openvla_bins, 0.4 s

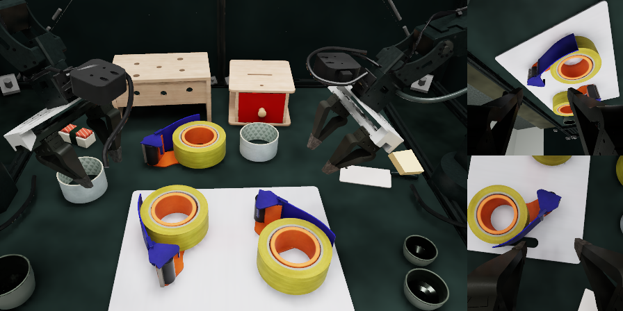R 136 -4 579, -60 69 40, -22 -62 75, 55. L -183 14 518, 38 82 43, 43 -56 70, 55. Camera 510, 2 -77 -63

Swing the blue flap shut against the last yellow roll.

128 128 128 128 128 128 255 128 125 126 128 128 128 254
